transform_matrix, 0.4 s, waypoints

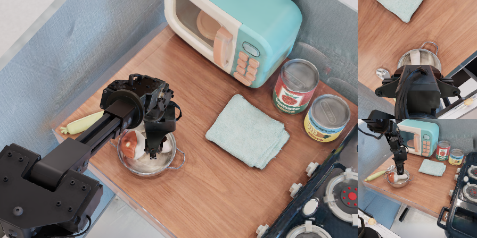R 284 88 65, 1 0 -100, -72 -69 -1, 37. Camera 50 -174 864, 32 28 -90, 66 -75 0
matrix: 0.691 -0.723 0.008 0.284 -0.723 -0.691 -0.001 0.088 0.006 -0.005 -1.000 0.065; gripper: 0.037

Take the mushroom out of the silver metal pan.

matrix: 0.691 -0.722 -0.018 0.284 -0.722 -0.691 -0.005 0.088 -0.009 0.017 -1.000 0.024
